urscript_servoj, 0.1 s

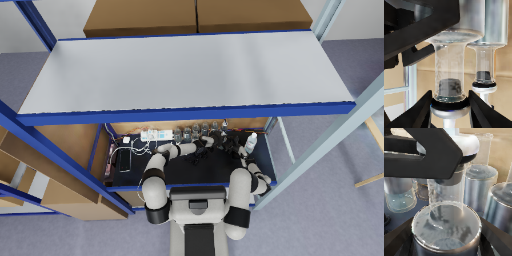R joints -12 35 -28 -58 40 -37 -48, 525 -188 93, 63 77 -8, 78 -63 0, 56. L joints -52 1 -88 -60 -113 8 -11, 524 -183 161, 61 -67 -42, 74 68 0, 33. Camera -182 6 1332, 55 1 -84, -2 -100 -3
servoj([-0.2055, 0.6022, -0.4929, -1.0113, 0.7036, -0.6443, -0.8447]) # right
rq_move(96) # right
servoj([-0.9135, 0.0134, -1.5273, -1.0452, -1.9763, 0.1358, -0.1911]) # left
rq_move(161) # left

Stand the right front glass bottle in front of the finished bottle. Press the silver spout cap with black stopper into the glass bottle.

servoj([-0.2037, 0.5968, -0.4907, -1.0049, 0.7010, -0.6466, -0.8545]) # right
rq_move(213) # right
servoj([-0.9100, 0.0143, -1.5276, -1.0455, -1.9691, 0.1293, -0.1926]) # left
rq_move(255) # left
